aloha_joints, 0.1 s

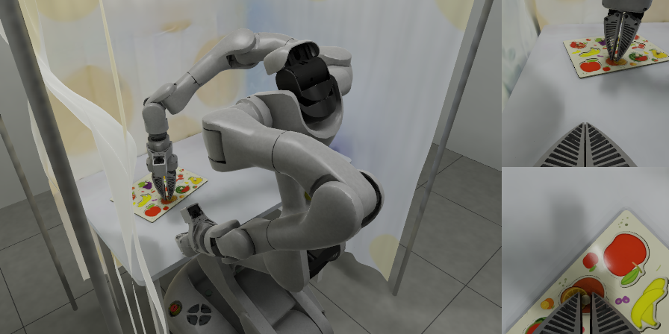R joints 30 6 -121 -80 29 -20 59, 285 127 23, 0 0 -100, 58 82 0, 10. L joints 172 -4 -9 -155 -3 0 -13, 44 238 61, 79 -8 -60, -10 -99 0, 0. Base. Camera -710 673 895, 59 -57 -56, -69 -72 0
[2.995, -0.077, -0.154, -2.705, -0.046, -0.004, -0.220, 0.00, 0.522, 0.103, -2.112, -1.394, 0.514, -0.357, 1.025, 0.08, 0.000, 0.000, 0.000]

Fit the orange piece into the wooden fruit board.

[2.995, -0.077, -0.154, -2.705, -0.046, -0.004, -0.220, 0.00, 0.522, 0.103, -2.112, -1.395, 0.514, -0.357, 1.025, 0.25, 0.000, 0.000, 0.000]
